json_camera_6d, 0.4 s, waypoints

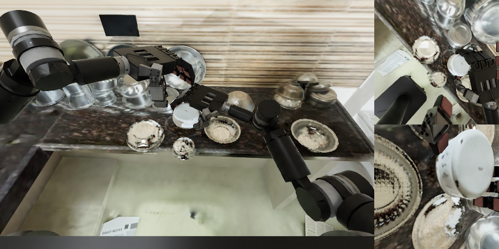R 21 -27 832, -86 50 11, -22 -56 80, 88, tips -43 84 162, 23 189 209, 11 213 184, -3 222 148. L -73 -88 585, 80 53 28, 6 39 -92, 117, tips -33 -91 164, 57 -218 211, 52 -244 186, 48 -260 152. Base. Camera 685, -1 -66 -75
{"right": {"position": [0.021, -0.027, 0.832], "rotation": [-0.462, -0.664, -0.588, -0.221, -0.556, 0.801], "gripper": 0.088, "thumb": [-0.043, 0.084, 0.162], "index": [0.023, 0.189, 0.209], "middle": [0.011, 0.213, 0.184], "ring": [-0.003, 0.222, 0.148]}, "left": {"position": [-0.073, -0.088, 0.585], "rotation": [0.595, -0.752, -0.283, 0.058, 0.392, -0.918], "gripper": 0.117, "thumb": [-0.033, -0.091, 0.164], "index": [0.057, -0.218, 0.211], "middle": [0.052, -0.244, 0.186], "ring": [0.048, -0.260, 0.152]}, "base": [0.000, 0.000, 0.000]}

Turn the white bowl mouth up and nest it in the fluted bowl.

{"right": {"position": [0.084, -0.089, 0.833], "rotation": [-0.614, -0.385, -0.689, -0.148, -0.802, 0.579], "gripper": 0.087, "thumb": [-0.043, 0.084, 0.162], "index": [0.023, 0.189, 0.210], "middle": [0.011, 0.213, 0.184], "ring": [-0.003, 0.222, 0.147]}, "left": {"position": [-0.073, -0.088, 0.585], "rotation": [0.595, -0.752, -0.284, 0.057, 0.391, -0.919], "gripper": 0.117, "thumb": [-0.033, -0.091, 0.164], "index": [0.057, -0.218, 0.211], "middle": [0.052, -0.244, 0.186], "ring": [0.048, -0.260, 0.152]}, "base": [0.000, 0.000, 0.000]}
